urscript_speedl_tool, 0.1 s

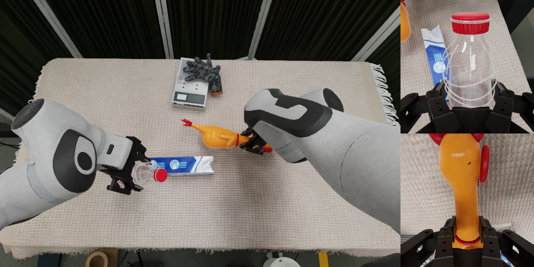R 153 765 283, -42 91 7, -14 1 -99, 31. L -152 673 148, 41 90 -12, -26 -1 -97, 62. Camera 844, 1 93 37, 100 -1 0

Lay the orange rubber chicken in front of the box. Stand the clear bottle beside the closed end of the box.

speedl(in_tool([-0.127, 0.234, 0.042, -0.10, -0.01, -0.20]), a=5) # right
rq_move(255) # right
speedl(in_tool([-0.153, -0.054, -0.103, 0.18, 1.28, -0.16]), a=5) # left
rq_move(188) # left
